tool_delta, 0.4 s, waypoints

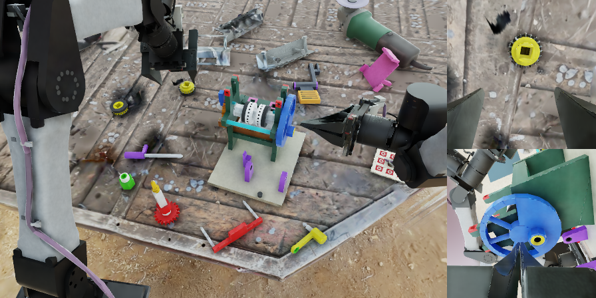R 130 455 417, -85 11 51, -9 93 -36, 0. L -153 484 616, 7 87 48, 100 -4 -7, 80. Camera 558, -6 78 62, 100 8 0

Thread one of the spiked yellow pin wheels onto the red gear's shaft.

R500500500500500500500 L510507528499503515501
